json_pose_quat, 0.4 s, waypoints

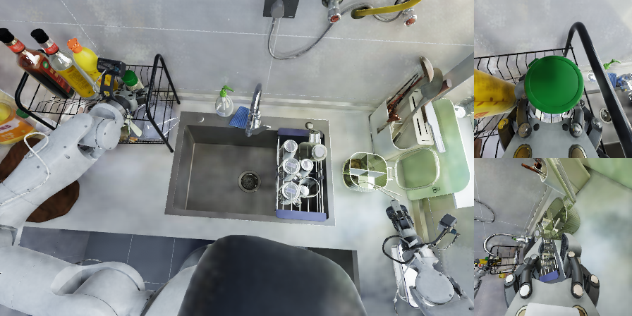R 431 -429 139, 91 28 -32, -11 -58 -81, 32. L 542 471 276, 89 9 -45, 10 -100 0, 49. Camera 185 38 931, 31 9 -95, 28 -96 0
{"right": {"position": [0.431, -0.429, 0.139], "rotation": [0.358, -0.760, 0.287, -0.461], "gripper": 0.032}, "left": {"position": [0.542, 0.471, 0.276], "rotation": [0.027, -0.852, -0.041, -0.521], "gripper": 0.049}}

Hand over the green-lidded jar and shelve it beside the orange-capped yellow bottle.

{"right": {"position": [0.436, -0.432, 0.136], "rotation": [0.361, -0.750, 0.304, -0.464]}, "left": {"position": [0.542, 0.471, 0.265], "rotation": [0.028, -0.854, -0.044, -0.518], "gripper": 0.007}}
